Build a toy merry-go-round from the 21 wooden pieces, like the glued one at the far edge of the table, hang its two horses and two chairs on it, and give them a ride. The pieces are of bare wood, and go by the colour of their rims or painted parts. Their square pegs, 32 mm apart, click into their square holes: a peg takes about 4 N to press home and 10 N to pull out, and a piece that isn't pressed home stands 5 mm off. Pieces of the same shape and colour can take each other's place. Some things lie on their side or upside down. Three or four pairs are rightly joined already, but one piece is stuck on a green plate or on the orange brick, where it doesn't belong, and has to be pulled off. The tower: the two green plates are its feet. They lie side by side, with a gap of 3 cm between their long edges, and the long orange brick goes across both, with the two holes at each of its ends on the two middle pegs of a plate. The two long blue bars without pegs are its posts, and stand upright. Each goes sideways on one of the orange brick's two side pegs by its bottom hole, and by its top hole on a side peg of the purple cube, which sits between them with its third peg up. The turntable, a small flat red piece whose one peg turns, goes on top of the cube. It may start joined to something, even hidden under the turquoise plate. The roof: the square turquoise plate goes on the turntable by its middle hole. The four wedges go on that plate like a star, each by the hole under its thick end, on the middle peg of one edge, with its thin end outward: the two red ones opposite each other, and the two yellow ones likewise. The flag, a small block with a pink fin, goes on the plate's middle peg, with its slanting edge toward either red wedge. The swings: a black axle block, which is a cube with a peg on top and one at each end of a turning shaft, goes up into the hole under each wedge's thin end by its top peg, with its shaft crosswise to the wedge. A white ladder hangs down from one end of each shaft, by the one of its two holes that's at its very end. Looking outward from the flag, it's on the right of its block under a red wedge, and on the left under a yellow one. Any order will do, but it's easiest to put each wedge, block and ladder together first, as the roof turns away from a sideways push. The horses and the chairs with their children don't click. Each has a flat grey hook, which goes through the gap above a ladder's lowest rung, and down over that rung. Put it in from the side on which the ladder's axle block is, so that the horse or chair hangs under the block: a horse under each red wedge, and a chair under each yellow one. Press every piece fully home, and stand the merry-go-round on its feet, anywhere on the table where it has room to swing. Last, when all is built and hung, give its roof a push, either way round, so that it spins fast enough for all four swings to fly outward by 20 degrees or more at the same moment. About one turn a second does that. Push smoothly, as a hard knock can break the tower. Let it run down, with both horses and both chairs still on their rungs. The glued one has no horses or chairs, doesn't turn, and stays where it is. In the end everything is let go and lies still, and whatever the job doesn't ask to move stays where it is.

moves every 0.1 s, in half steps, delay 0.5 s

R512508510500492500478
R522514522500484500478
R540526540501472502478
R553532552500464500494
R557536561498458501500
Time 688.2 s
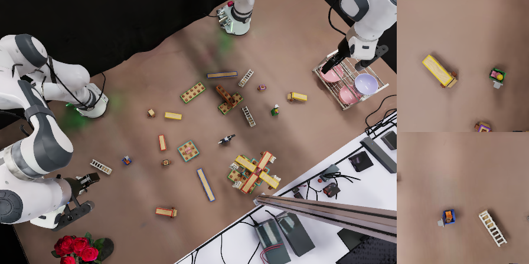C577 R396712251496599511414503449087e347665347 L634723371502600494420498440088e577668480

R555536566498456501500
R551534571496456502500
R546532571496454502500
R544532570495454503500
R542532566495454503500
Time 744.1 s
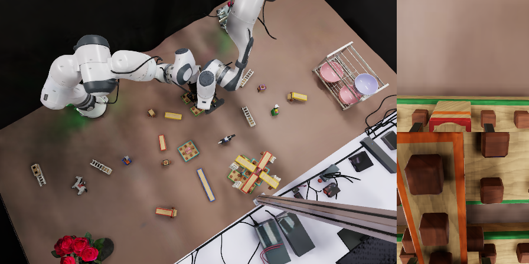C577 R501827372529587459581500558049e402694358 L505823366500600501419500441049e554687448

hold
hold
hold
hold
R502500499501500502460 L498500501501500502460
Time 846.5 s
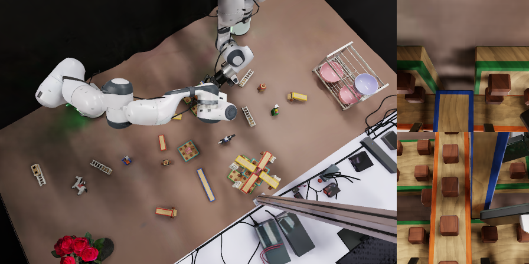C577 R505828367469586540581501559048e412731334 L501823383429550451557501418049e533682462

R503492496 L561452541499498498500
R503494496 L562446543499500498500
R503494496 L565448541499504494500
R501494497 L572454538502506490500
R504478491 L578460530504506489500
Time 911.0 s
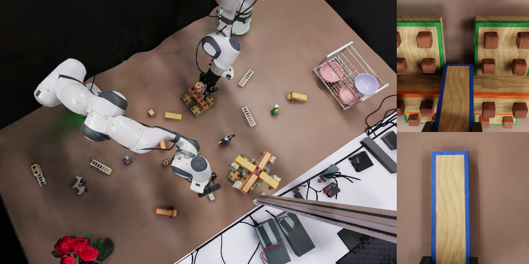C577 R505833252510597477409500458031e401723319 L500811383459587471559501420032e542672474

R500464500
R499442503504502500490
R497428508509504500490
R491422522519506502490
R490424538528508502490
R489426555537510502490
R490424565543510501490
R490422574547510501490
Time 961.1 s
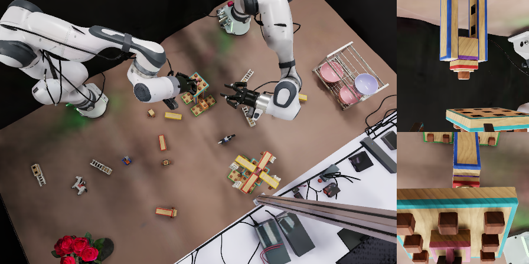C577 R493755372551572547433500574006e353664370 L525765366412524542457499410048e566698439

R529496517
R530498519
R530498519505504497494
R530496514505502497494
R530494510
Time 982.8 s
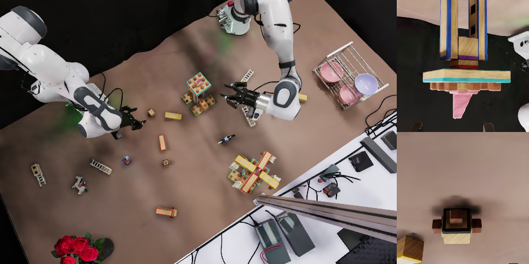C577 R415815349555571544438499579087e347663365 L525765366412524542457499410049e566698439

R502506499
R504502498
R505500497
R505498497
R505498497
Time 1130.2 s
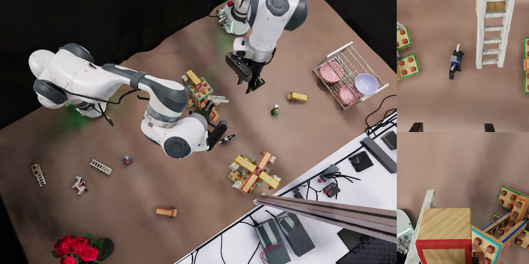C577 R503721326524579556450559437032e383680343 L544724350491596475443516581049e561665487

R396514534470454513490 L570542568506488499500
R395522537470454513490 L570542568506488499500
R401536543470452513490 L567542567504488500500
R408544548472452512490 L567542567504488500500
R426558553473452513490 L567542567504488500500e520498553
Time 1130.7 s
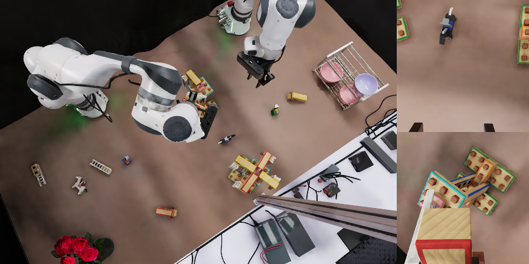C577 R486718329503588548466546418032e379676346 L556733360494598481438511578049e566664493

R441570552472452512490 L567542567506488499500e516500550
R465578547472452512490 L566542565505488497500
R485582541471450510490 L561540564505490497500
R502582535470450508490 L549532554503492496500
R517582530470450508490 L539526547501494497500
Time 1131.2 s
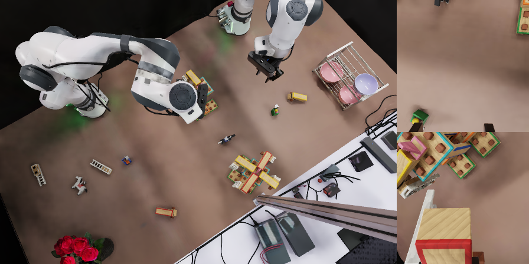C577 R472722338484593534488532406032e374672353 L569742370496599487433507574049e570663499

R532582524471450510490 L530516538499494498500
R541582520471450510490 L523510533
R550580515471450510490 L516502523
R556570510473454509490 L509498518
R550546502480464505490 L506496513
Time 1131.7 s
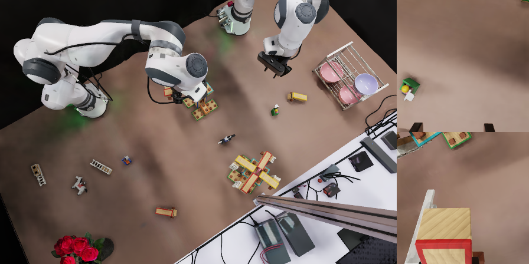C577 R468735351469594515512520403032e374671359 L581750380497600493428503569049e572663503

R548536498482468504490 L505494511
R544526494484470504490 L505494511
R540520491484472504490 L505494511
R535518494486474503490 L504496512
R530514494486476503490 L503496510
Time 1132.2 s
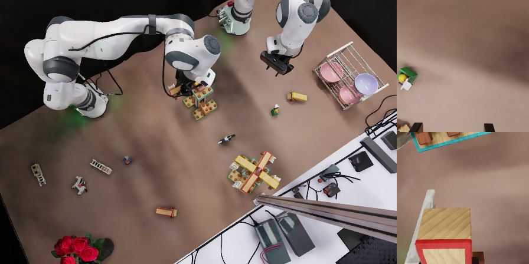C577 R473750358460592494536509407032e383676363 L584753383498600494427503568049e573663505

R527510491486478503490 L501498506
R524506490487480502490
R521502489489482501490
R521502489489484501490
R521502489487482502490 L498502496
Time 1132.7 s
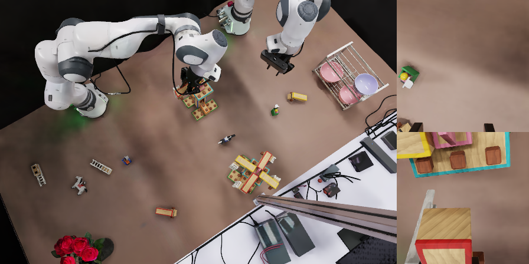C577 R478756360459590485546506412032e389681365 L585752384498600493426504568049e573663507

R521502487487484502490 L498502496
R517500489489486501490
R514498488489488501490
R513494485491488500490
R512490483491488500490 L503502496
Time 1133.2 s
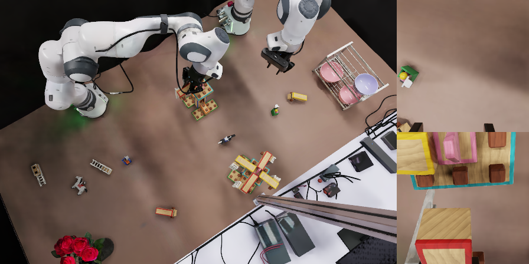C577 R480759362459589480552504415032e392683367 L585752385498600491426504567049e574664509

R512490483491490500490 L503502496
R512490483491490500490 L504502498
R508494489494492501490 L504502498
R506498495496494500490 L503502496
R504500498 L503500496
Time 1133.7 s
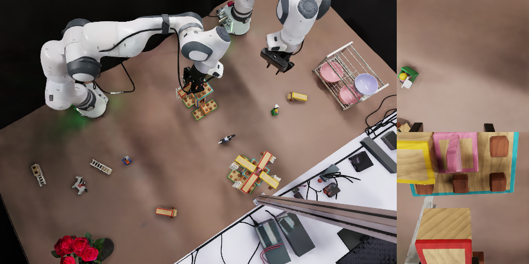C577 R481761362459588478554504416032e393684368 L584752385498600491426504568049e574664509

L503498496
L503496496
L501496497
L501496497
hold
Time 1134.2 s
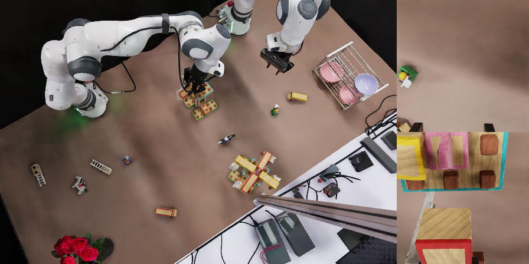C577 R482760360460588473558501418032e394685368 L584752385498600492426504568049e574664508

hold
hold
hold
hold
R501508502
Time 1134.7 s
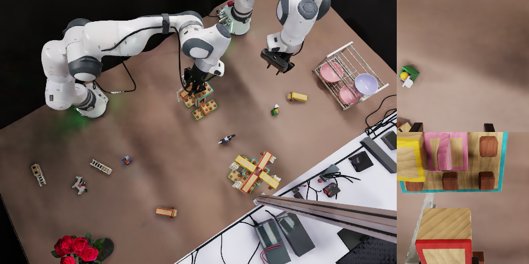C577 R483760360460587472558500419032e394685368 L585752384498600492426504567049e574664508

R502516504
R502528504
R502536504
R502534504502500499490
R502534504
R502532504
R502526504
R502524504
R502524504
R502524504
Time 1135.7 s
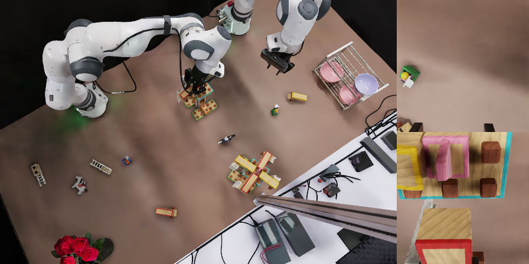C577 R483763361459587472558501419032e395686368 L585752384498600492426504567049e574664508

R502524504
R502522504
R503520505
R502516504
R500514504
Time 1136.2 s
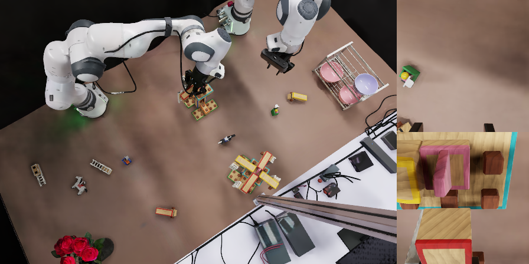C577 R483766361459587472559501419032e396687368 L585752384498600492426504567049e574664508

R500512504
R500512504
R497510504
R497506504
R495502503
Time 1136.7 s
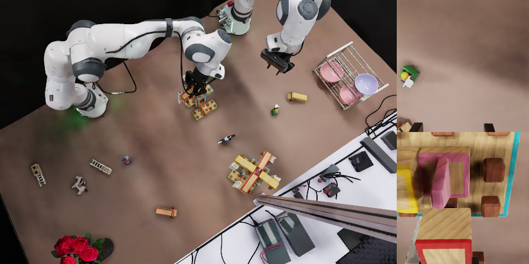C577 R484768361459587472559502419032e396687368 L585752384498600492426504567049e574664508

R496498502
R496494502
R496494502
R496494502
R496494502
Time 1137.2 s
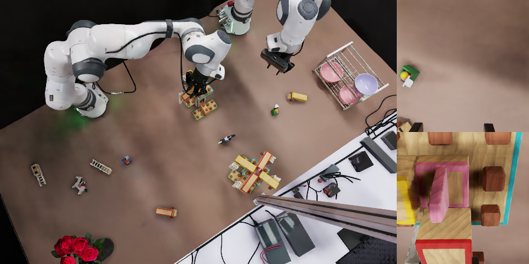C577 R484770361460587472559501419032e396687368 L585752384498600492426504567049e574664508

R495496503
R495498503
R497500504
R497502504
R499502503
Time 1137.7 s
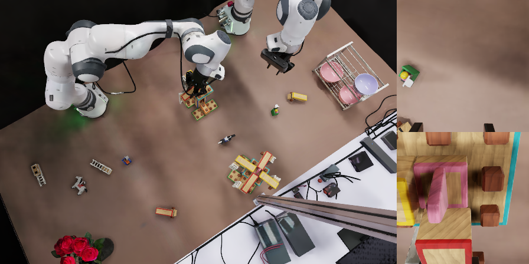C577 R484770361460587472558500419032e396687368 L585752384498600492426504567049e574664508

hold
hold
hold
hold
R503502501
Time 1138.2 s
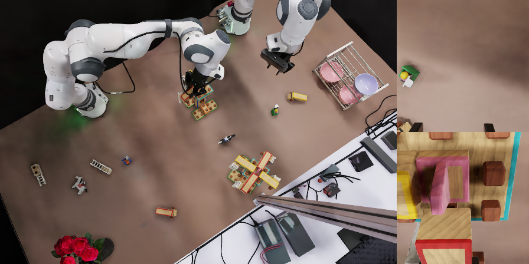C577 R484769361461588472558500419032e395686368 L585752384498600492426504567049e574664508

R503504501
R503504501
R503506501
R501508502
R501508502
R500508500
R502508499
R502506499
R502506499
R503506501
R503506501
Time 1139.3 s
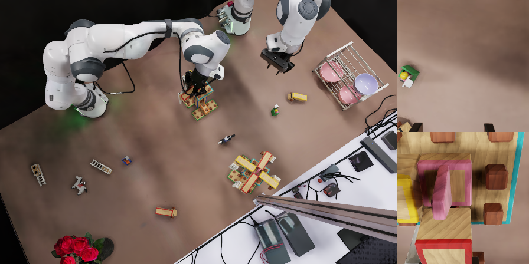C577 R484770361461588473558501419032e395686368 L585752384498600492426504567049e574664508

R503504501
R503504501
R503504501
R503504501
R503504501
R503504501
R503504501
R503502501
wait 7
R502496499
R502496499
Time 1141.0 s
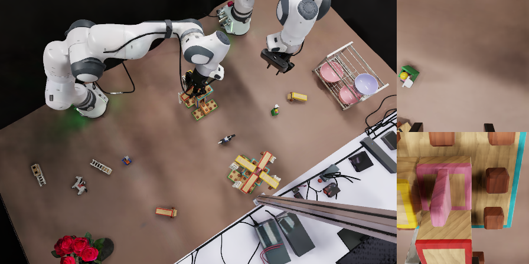C577 R484771362461588473558501419032e395686368 L585752384498600492426504567049e574664508

R501496497
R501496497
R501498497
R501498497
hold
R501500497
R501504497
R501506497
R501508497
R501508497
R501508497
R501506497
R501504497
R501504497
R501504497
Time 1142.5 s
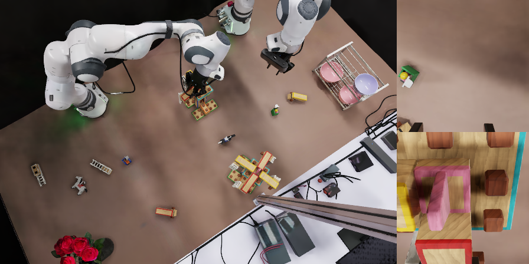C577 R484771362460588473558501419032e396687368 L585752384498600492426504567049e574664508

R501504497
hold
hold
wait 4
R500504500
R498506501
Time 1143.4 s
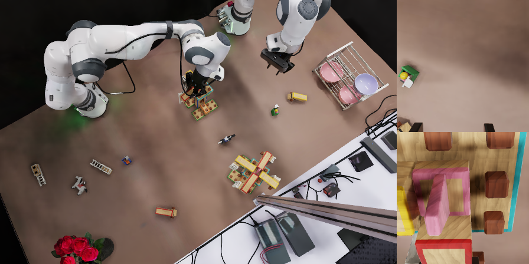C577 R484772362460588473558501419032e396687368 L585752384498600492426504567049e574664508

R498512501501498502490
R498518501499498503490
R498526501498498505490
R498530501496498506490
R498528501496498506490
R498526501496498504490
R501522502496498504490
R501522502496498504490
R501522502496498504490
R501522502496498504490
R501522502496498504490
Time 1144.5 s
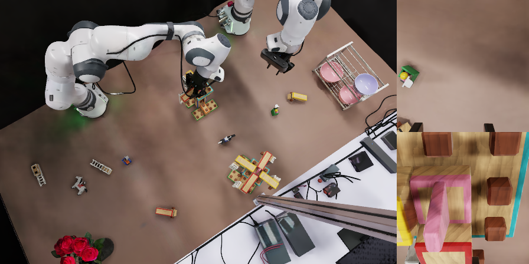C577 R484773361459587473558502419032e397688368 L585752384498600492426504567049e574664508

R501520502496498504490
R501520502496498504490
R501510502498498501490
R501498502499498498490
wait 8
L513512500502504499517
R500500500500500500490 L527522500502510499517
R500500500500500500517 L548540498503518496516
R500500500500500500517 L565558496503522496500
R500500500500500500517 L573570490504526494500
R498500501500500500512 L579578483502528495500
R500482504 L577580479502528495500
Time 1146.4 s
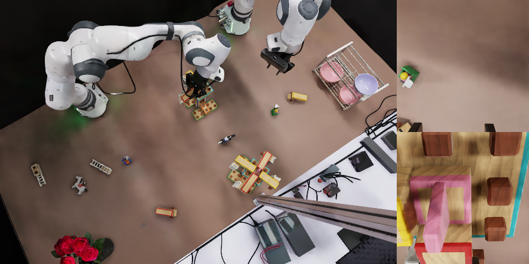C577 R484773361459587473558502418032e397688368 L585752384498600492427504568050e574664508

R506466508 L578580477503528492500
R513450513 L579578479503528492500
R520438517 L579576479502528490500
R516440514499502503500 L581574478502528490500
R512448510499504503500 L585574478502528490500
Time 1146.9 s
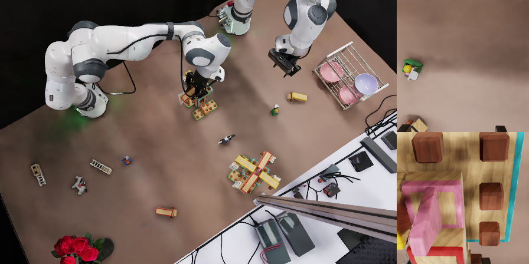C577 R485774361460588473558501419049e397688368 L596760386497600494439503579066e574664505

R500458500501506502500 L588572479502528490500
R491464491501508502500 L591572477504528489500
R473466482501512502500 L594572478504528489500
R454462476503514501500 L594572478503528487500
R432458467504518498517 L596574477504528487500
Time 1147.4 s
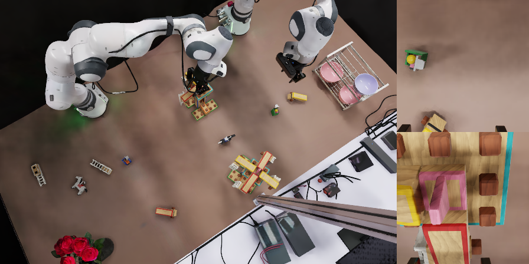C577 R487766364462588473558500419049e397688369 L609772385498600495455503589066e573664495

R413456461503520496517 L597574479504528487500
R398460457504520496516 L595574479504528487500
R392464458505520493500 L595574479504528487500
R387472458507520492500 L593576480504528489500
R388476460506522490500 L593576480504530489500
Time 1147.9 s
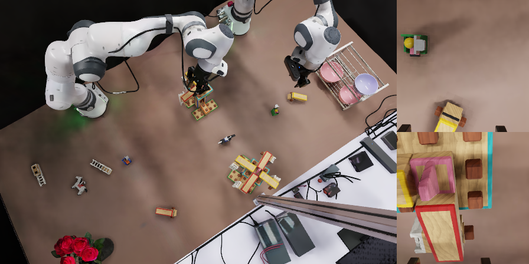C577 R486761361462588473555498417049e396687369 L622783385498600496473503596066e570667483

R412484477505516493500 L569558481504520489500
R419486480506516495500 L564554481504518489500
R426488486506514495500 L555548481503516492500
R433490487506514495500 L553544480501518493500e524534454
R446492491506512495500 L544538485501512493500
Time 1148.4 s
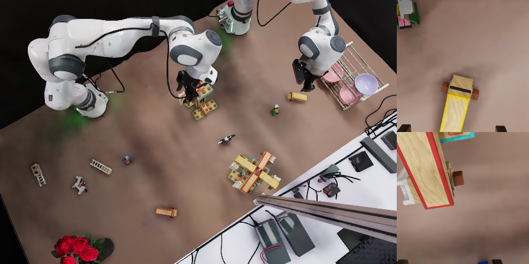C577 R474755351463590476546496412065e383676365 L637794384501600497491503600066e569672469

R452492493506512495500 L538532487500508496500
R456492497506510495500 L530528489500506496500
R459492498506510495500 L528524488500506496500
R462492499507508496500 L525524487500506496500
R464490500507508496500 L523524488500506496500
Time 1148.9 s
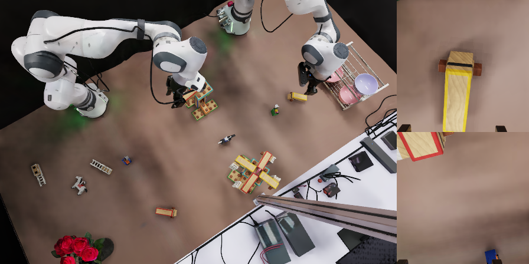C577 R463753345464591478540494409065e371670364 L645801383504600498503501600066e571677461

R467490501507508496500 L523524488500504496500
R467490501507508496500 L523524488500504496500
R467492501507508496500 L523524488499504494500
R473492504505508497500 L520522490500502496500
R477492507505506497500 L517522489
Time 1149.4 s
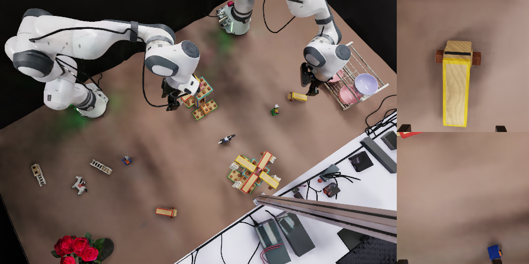C577 R458752342465591480537494407065e365667363 L649803383504600498507501600066e573679459

R483492511505506497500 L515520490
R486494512505504497500 L515518490
R486494512505504497500 L513518491
R486494512505504497500 L513518491
R487492509505504497500 L514516493
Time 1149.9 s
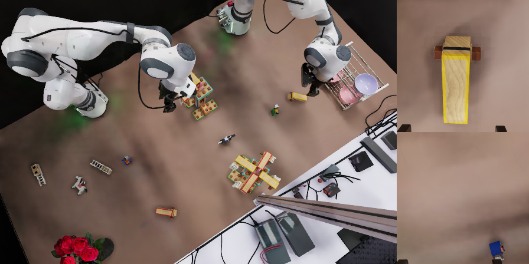C577 R454752340465592481535494406065e362666363 L650805382504600498509501600066e574680458

R491494504 L511514495
R495496503 L507508496
hold
L499496498
R503504501 L498494501
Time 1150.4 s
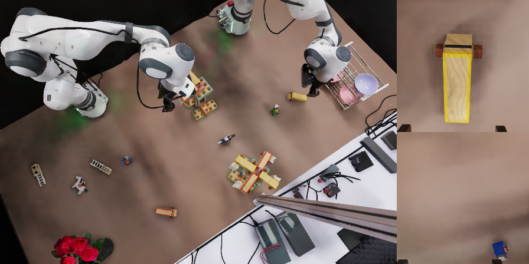C577 R453752341465592483534495406065e361666363 L651806382505600498509501600066e574681457

R504502500 L496494502
R504502500 L496494504
R504500500 L496496504
R504500500 L496496504
R504500500 L496496504
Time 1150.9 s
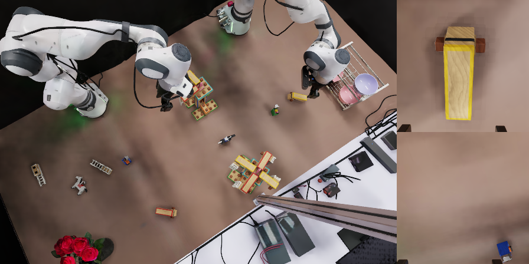C577 R452751341466593484532496405065e358665363 L653808381506600499510501600066e575682455

R504500500 L496496504
R504500498 L496496504
R504500498 L496496504
R504500498 L496496504
R504500498 L496498504
R504500498 L496500504
R504500498 L497500504
R504500500
R504500500
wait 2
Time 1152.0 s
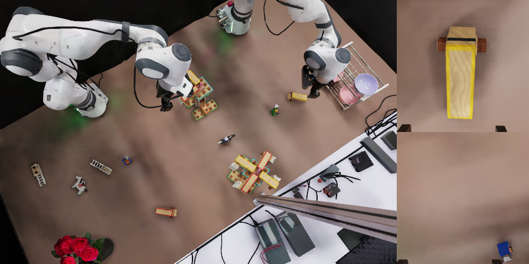C577 R452751341466593484533496406065e358665363 L652807381506600498510501600066e575682455

R476498483499506498500 L504506500501504497500
R451496469500510496500 L511510499501506497500
R426496454499514494500 L511510499
R405498449500516491500 L511510499
R394500448500518487500 L511508499
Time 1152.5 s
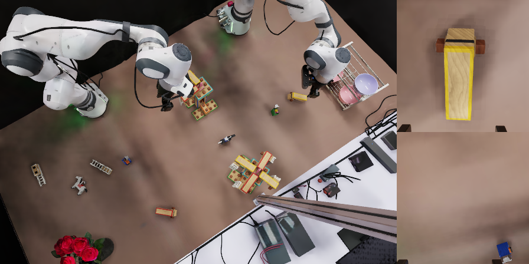C577 R452751341466593484533496406065e359665363 L652807381506600498509501600066e575682456

R389504453499518485500 L512508496
R386508456499518485500 L512508496
R388514460499516485500 L512508496
R393522460499516485500 L512508496
R394528459499516485500 L509508496
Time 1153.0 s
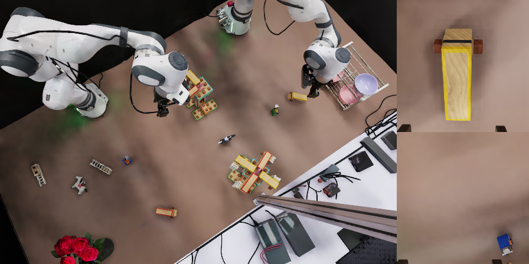C577 R448751336465593486527496404065e357665362 L652807381506600498512501599066e575682456

R396534458497516486500 L506508495
R396536458497516486500 L504506496
R398538457496514487500 L503504496
R400540456496514487500 L503500496
R400542456493514486500 L503498496e511498504
